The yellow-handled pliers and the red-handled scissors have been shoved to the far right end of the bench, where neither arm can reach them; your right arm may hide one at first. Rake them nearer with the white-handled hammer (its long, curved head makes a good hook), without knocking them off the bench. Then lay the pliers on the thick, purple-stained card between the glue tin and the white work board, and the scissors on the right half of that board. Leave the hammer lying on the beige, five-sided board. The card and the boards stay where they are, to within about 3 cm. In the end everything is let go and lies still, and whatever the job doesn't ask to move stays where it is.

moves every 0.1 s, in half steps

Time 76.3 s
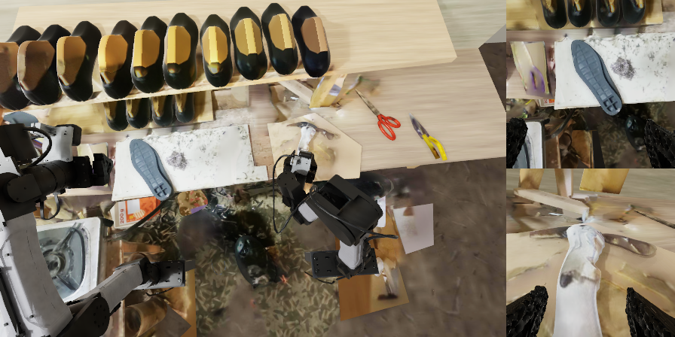C573 R545713330530526592595487473069 L404644297497587549600500506094

R529586450448498479512
R528564444440500485500
R531530436431502493500
R530510431425502500500
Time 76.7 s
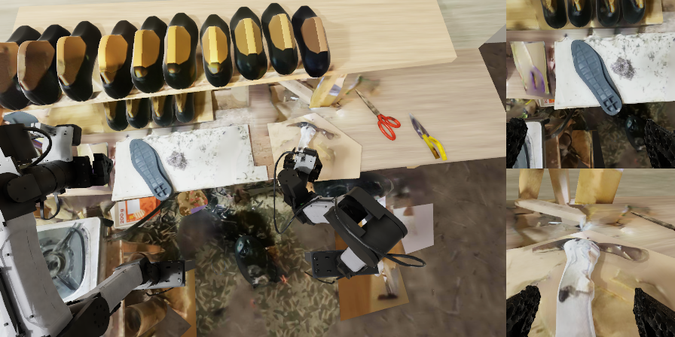C573 R545704329530530591595495471075 L404644297497587549600500506094

R548534433416498497500
R572556429407494492500
R601574431407486490500
R614588436409480491500
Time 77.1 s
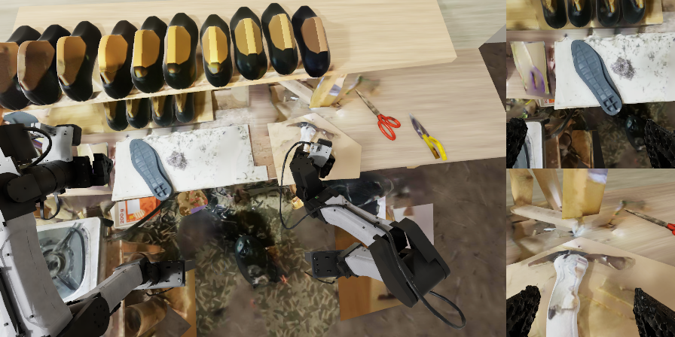C573 R555693330529541587595501468075 L404644297497587549600500506094

R581608435418476487500
R524638430420472482500
R489650428424470481500
R491640429430476482500
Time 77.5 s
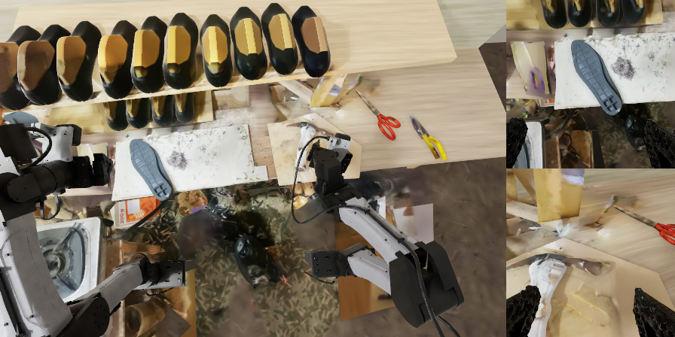C573 R562692330526547584596499471075 L404644297497587549600500506094

R494632432436482484500
R499630431438484485500
R510628434438484485500
R540626439435478488500
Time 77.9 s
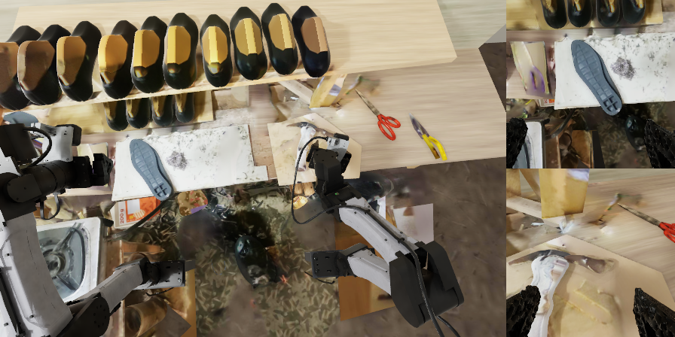C573 R562693330524549584597498474075 L404644297497587549600500506094

R538626438435478488500
R557622439433476494500
R536618439435470496500
R545618444433466502500
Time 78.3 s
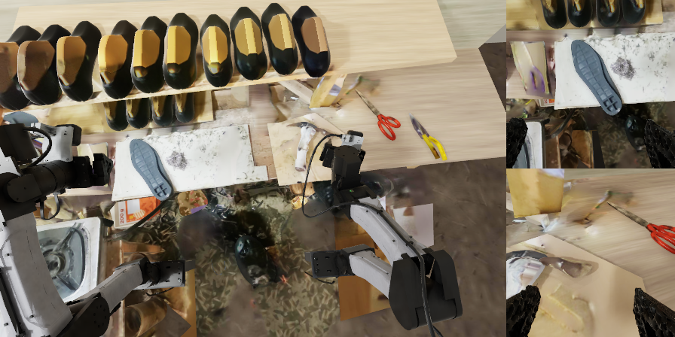C573 R574693331524552582597495475075 L404644297497587549600500506094

R553618446434462506500
R536616448435462509500
R525606455438458514495
R518594466441454519495
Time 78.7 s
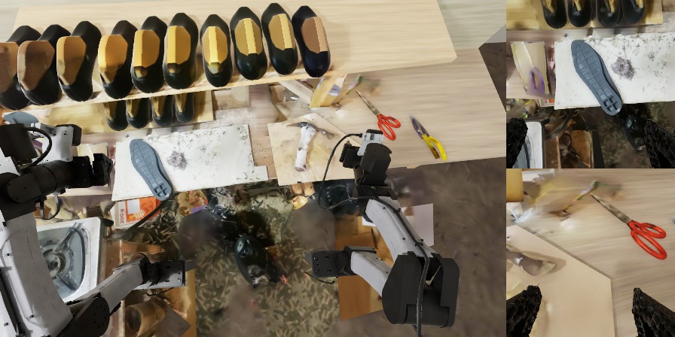C573 R589694332521557580598492481072 L404644297497587549600500506094

R511592470444456522500
R516602467441458525500
R507608467440454529500
R505608466441456531500
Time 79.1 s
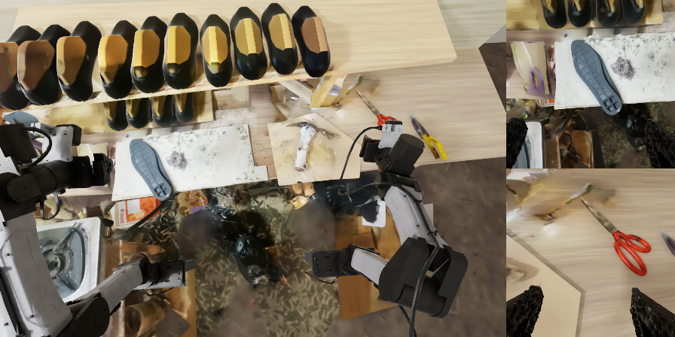C573 R603692336515560578599489490071 L404644297497587549600500506094

R502602465445458532493
R486602461447460535493
R480604459448462537500
R473604457449466540500
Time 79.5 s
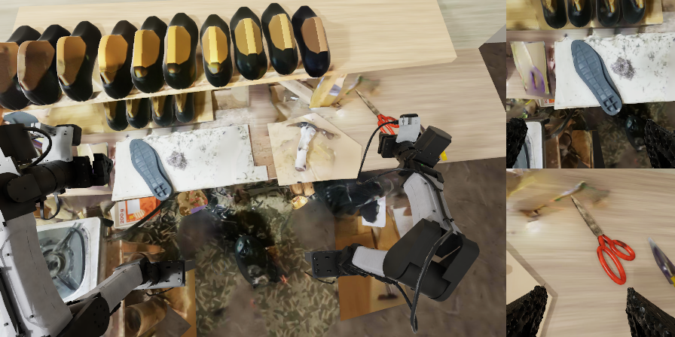C573 R613690339510564576599486499064 L404644297497587549600500506094

R462606456451470540500
R455604454453474543500
R451604453455476543500
R451602453456478544500
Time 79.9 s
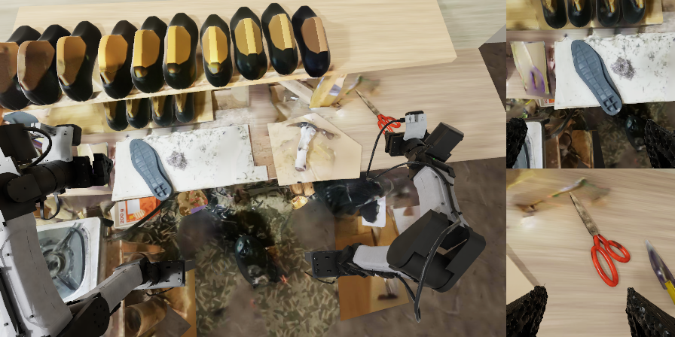C573 R617690340506566575599485505064 L404644297497587549600500506094

R451602453456480544500
R449600452456480544500
R450598455458480544500
R447598454458482544500
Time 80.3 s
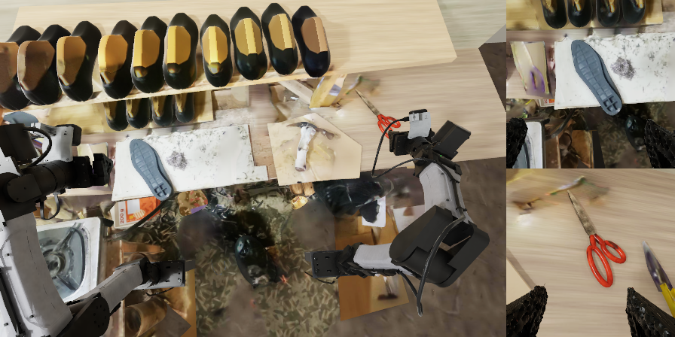C573 R620690340505567574598485508064 L404644297497587549600500506094

R441602452458484544500
R435602450458486544500
R435602450460486547500
R435602450460486545500
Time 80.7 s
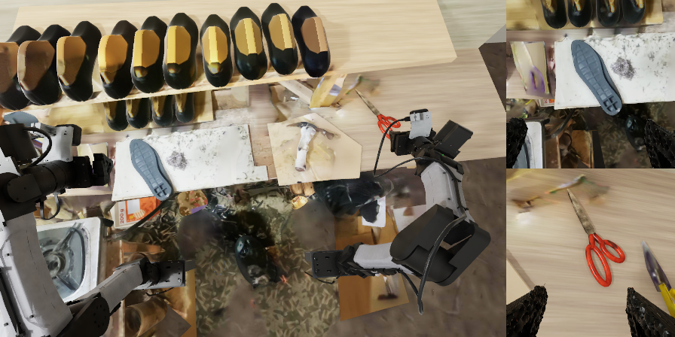C573 R620690340504567574598485509064 L404644297497587549600500506094

R435600450460486545500
R435600450460486545500
R435600450460488545500
R437600451460488545500
R437600451460488545500
R437600451460488545500
R437600451460488545500
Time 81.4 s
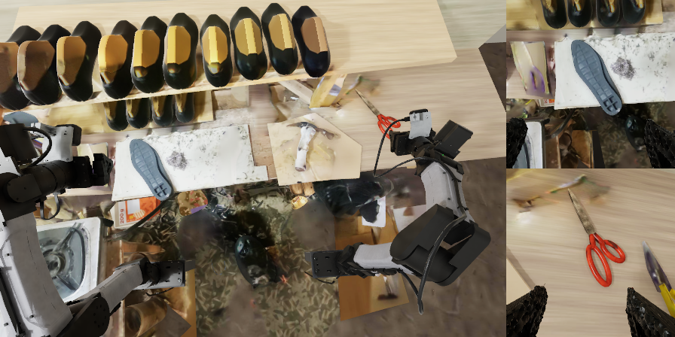C573 R620691340503568573598485510064 L404644297497587549600500506094

R437600451460488545500
R439594452463488544500
R443576453466490538500
R450554457472494532500
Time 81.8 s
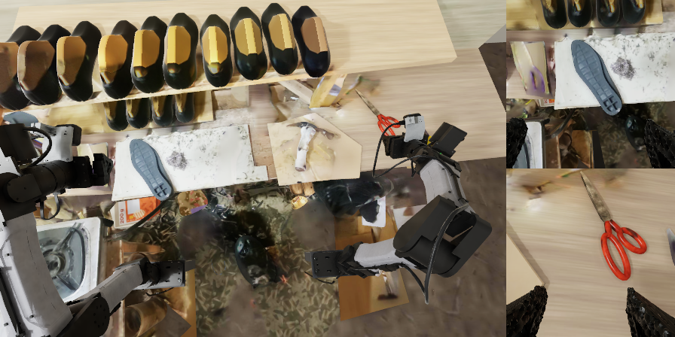C573 R617698339495572569599494513064 L404644297497587549600500506094

R455542460476494526500
R459540461476496525500
R459540461476496525500
R459540461476496525500
R459540461476496525500
R459540461476496525500
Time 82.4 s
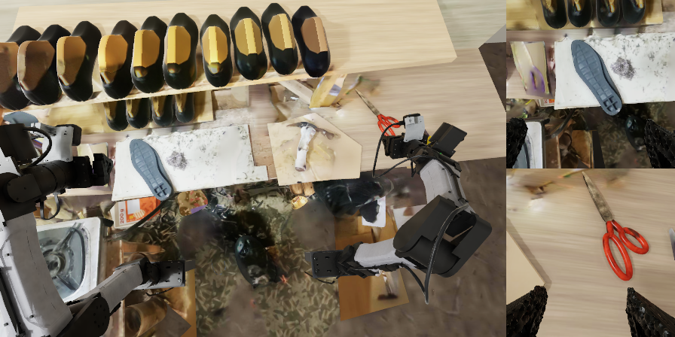C573 R617698339494572569599495514064 L404644297497587549600500506094

R459540461476496525500
R463540462477496523500
R469536464478498519500
R475530470481498515500
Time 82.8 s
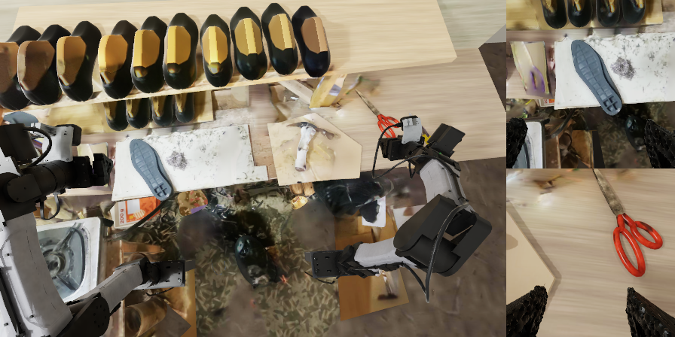C573 R615700337490574566599500515064 L404644297497587549600500506094

R478524473482500514500
R480524474484500512500
R482524474484500512500
R480524474484500512500
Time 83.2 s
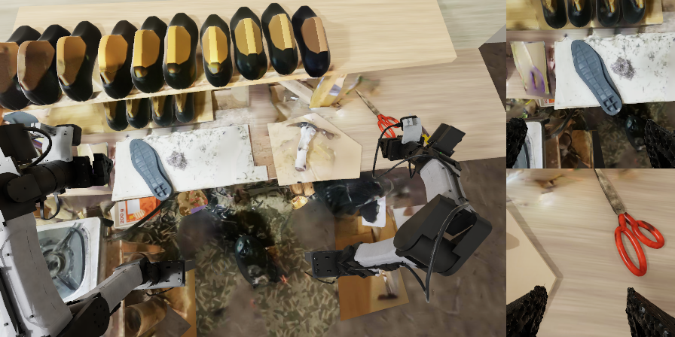C573 R614700337489574566599500515064 L404644297497587549600500506094

R480524474485500510500
R482524474485500510500
R482524474485500510500
R482524474485500510500
R482524474485500510500
R482524474485500510500
R482522476485500510500
R485520479487500509500
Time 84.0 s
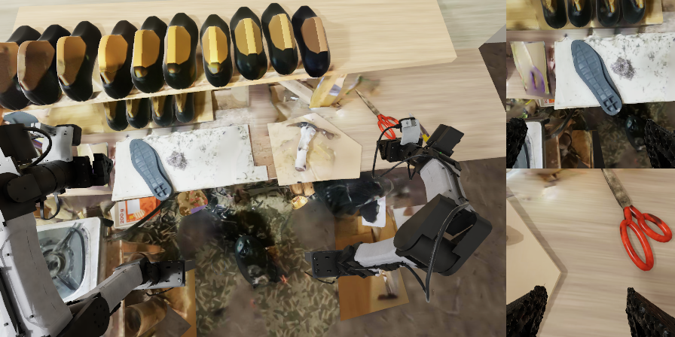C573 R613701336487576563599504515064 L404644297497587549600500506094

R490514485492500506500
R493508490495500505500
R494508492
R494508492
R507508496
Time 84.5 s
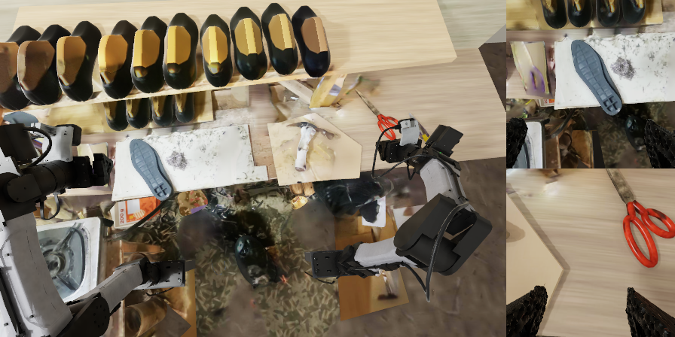C573 R613702335487577562599505515064 L404644297497587549600500506094

R521508500497498503500
R549508510498496501500
R568506515499494498500
R561506513499494498500
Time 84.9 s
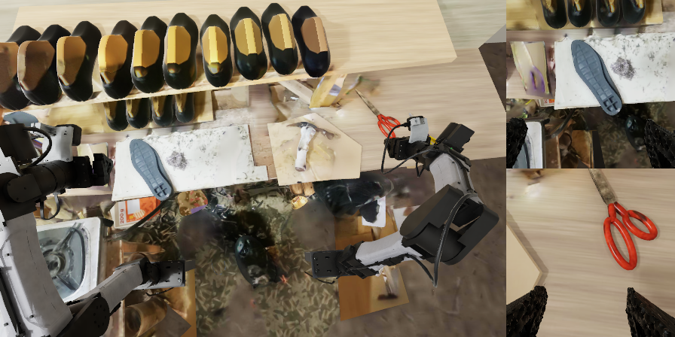C573 R622702338488577563599504515064 L404644297497587549600500506094

R557506512498492499500
R557508512498490499500
R555508511500490500500
R558512508498492501500
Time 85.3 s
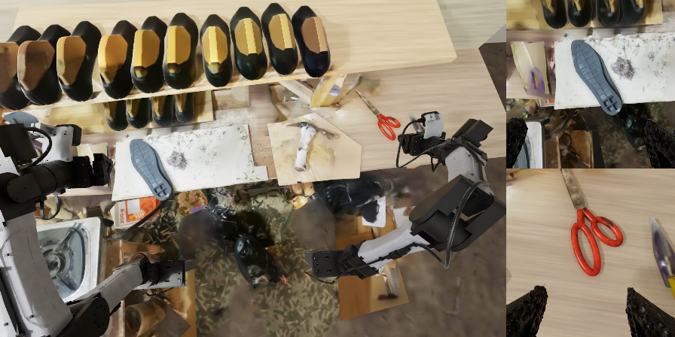C573 R634703342488576564599501517064 L404644297497587549600500506094

R557512510498490501500
R553510513498490501500
R555512511497490503500
R556516508497492503500
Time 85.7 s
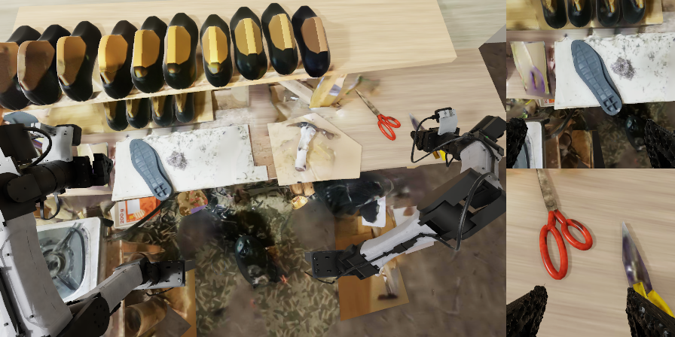C573 R647703346489575565598498519064 L404644297497587549600500506094

R550516508496492505500
R545518502496492505500
R535516502494492507500
R529516502494492507500
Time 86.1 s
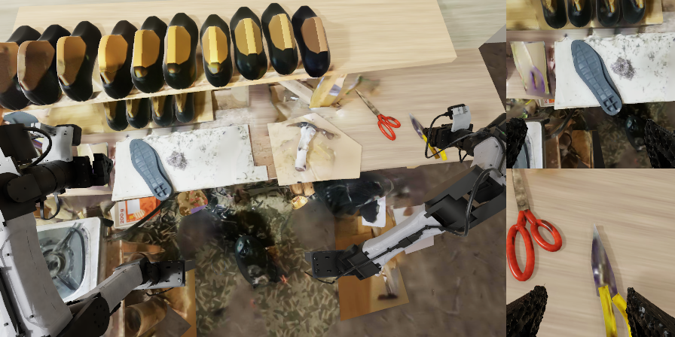C573 R658703349489575566598496521064 L404644297497587549600500506094

R521516500494494507500
R512520495493494509500
R500520492493496509500
R498518491495496509500
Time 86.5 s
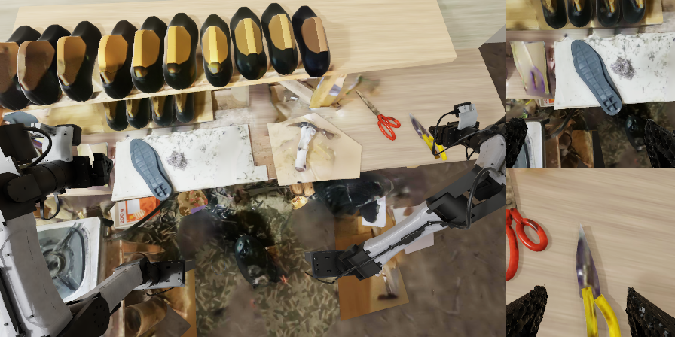C573 R662703351488575565597496522064 L404644297497587549600500506094

R500518492495496509500
R505514495496496507500
R505516495496496507500
R504518493496496507500
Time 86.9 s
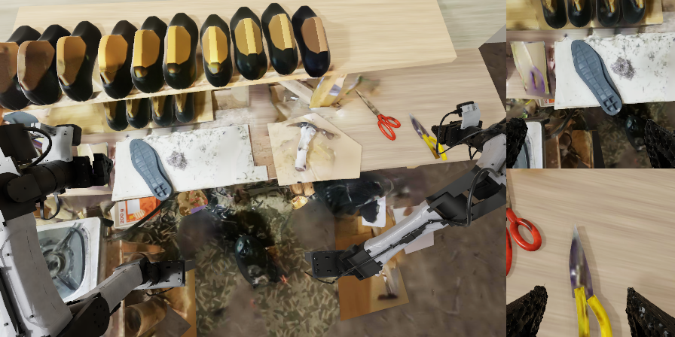C573 R665703352488574566597495523064 L404644297497587549600500506094

R502518494496496507500
R496520493493498509500
R490518491493498509500
R488518490493498509500
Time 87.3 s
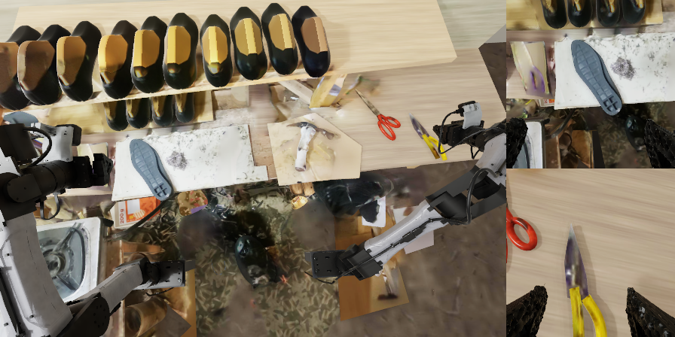C573 R666704352487575565597496524064 L404644297497587549600500506094

R488516490495498509500
R490516491496498507500
R490516491496498507500
R490518491496498507500
R490518491496498507500
R490518491496498507500
R490518491496500507500
R490518491496500507500
R490518491496500507500
R490518491496500507500
R490526493493498509500
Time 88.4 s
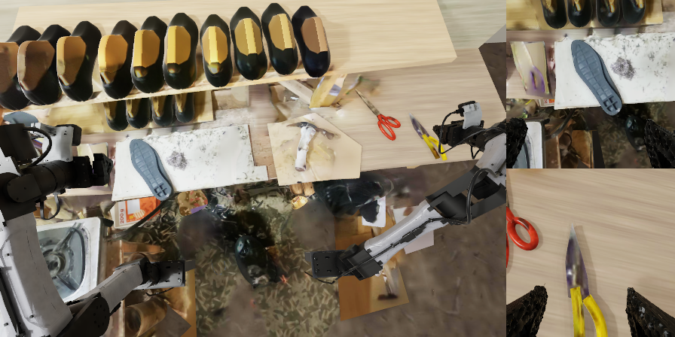C573 R666704352487575565597496524064 L404644297497587549600500506094

R489536495493498509500
R487560501492498508500
R489570509492498508500
R488578513494498507500
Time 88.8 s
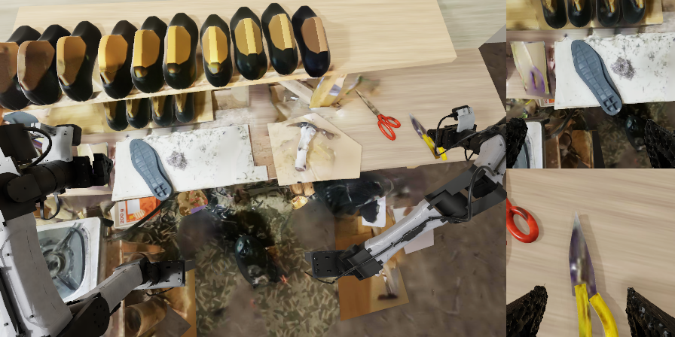C573 R665712351483576562597502524064 L404644297497587549600500506094

R491582516495498505500
R497570518
R497562518
R495558517
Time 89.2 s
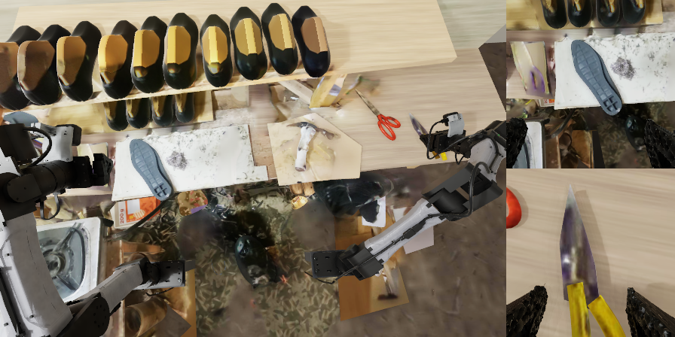C573 R665722351481577561597504524064 L404644297497587549600500506094

R493560517
R491554516
R490550514
R485550508495498503476
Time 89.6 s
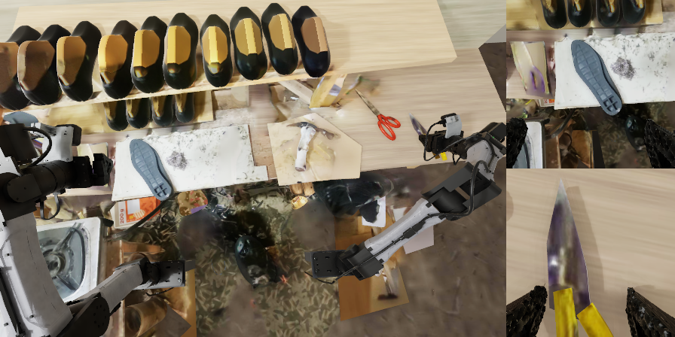C573 R666725353483575563597501525059 L404644297497587549600500506094

R482550505493498504476
R483548501491500504463
R484548498489500503474
R487540496487500503473
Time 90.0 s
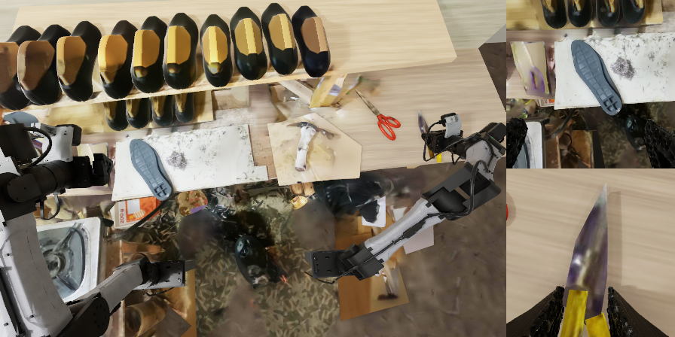C573 R666725353482574565597502526036 L404644297497587549600500506094

R487530496487500503473
R486530498487500501465
R488530499487500501465
R488530499487500501465
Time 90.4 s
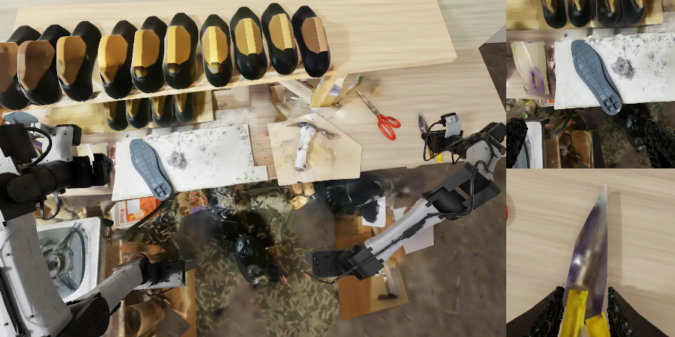C573 R666725354482574565597502526036 L404644297497587549600500506094

R488530499487500501490
R488530499489500501490
R488518497490500499490
R488506497490500499490
R491476493492502498490
R494446490493502496490
R495414488495502495490
R497382487498502493490
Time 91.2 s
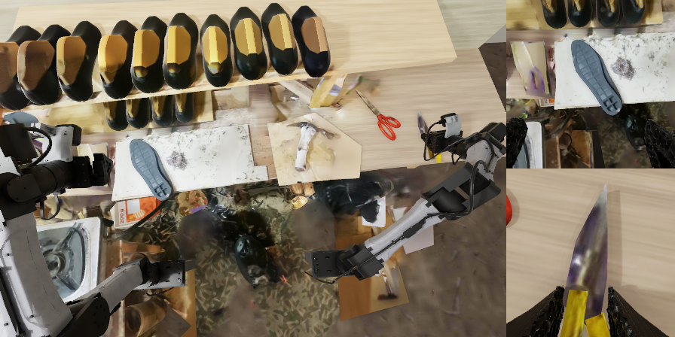C573 R665724352480575563597505526036 L404644297497587549600500506094

R503370490501502490490
R510358501504500485490
R515370506507500481490
R515388506507500481490
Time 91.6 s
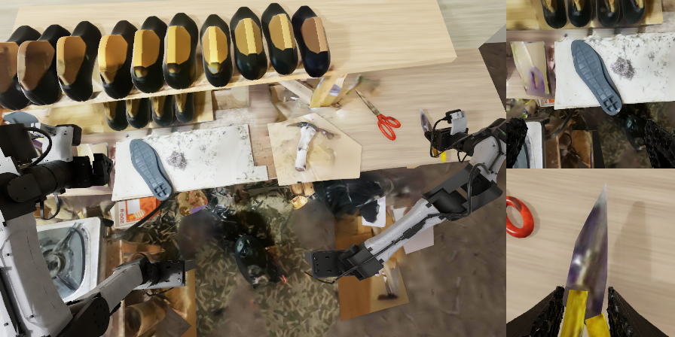C573 R664717352479576562596506526036 L404644297497587549600500506094

R510410503507500483490
R510420503506502485490
R511420505507502483490
R511420505507502483490
R512420503507502483490
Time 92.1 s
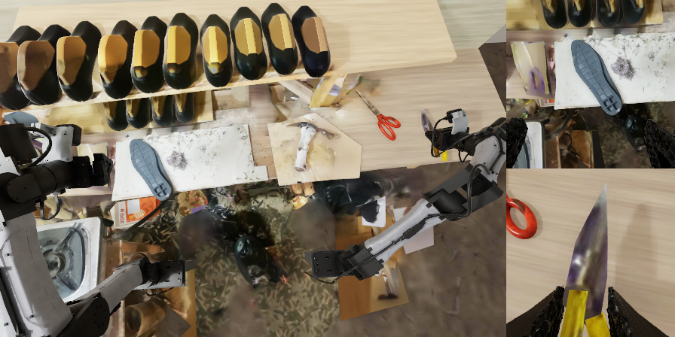C573 R664716351478576561596507526036 L404644297497587549600500506094

R510422503506502485490
R510422503506502485490
R510424503506502485490
R510424503506502485490
R510424503506502485490
R510424503506502485490
R510424503506502485490
